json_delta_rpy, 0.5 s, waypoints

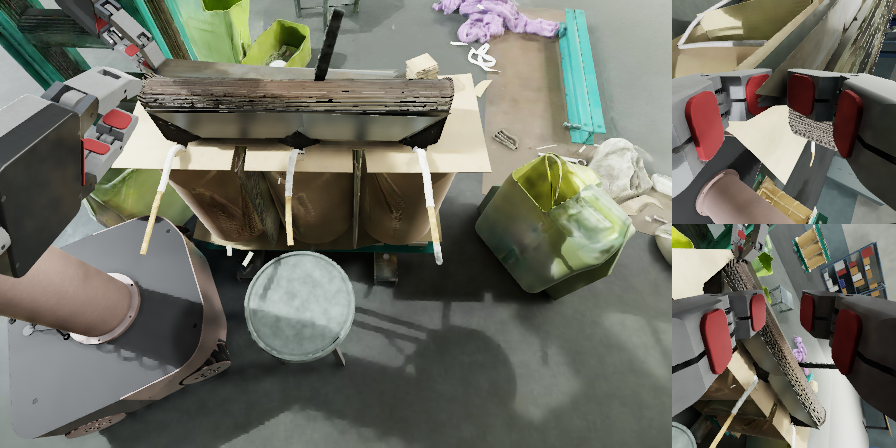R 385 -17 827, 41 84 -35, 57 6 82, 40. L 406 339 607, 45 -68 -58, 31 -49 81, 10. Camera 502 -482 1174, 16 42 -89, 90 -42 -3

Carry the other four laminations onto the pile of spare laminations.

{"right": {"position": {"x": -0.3, "y": -0.1, "z": -3.0}, "rotation": {"roll": -0.5, "pitch": -0.1, "yaw": -0.2}}, "left": {"position": {"x": -4.5, "y": -3.4, "z": 2.1}, "rotation": {"roll": -1.1, "pitch": -0.2, "yaw": -0.4}}}
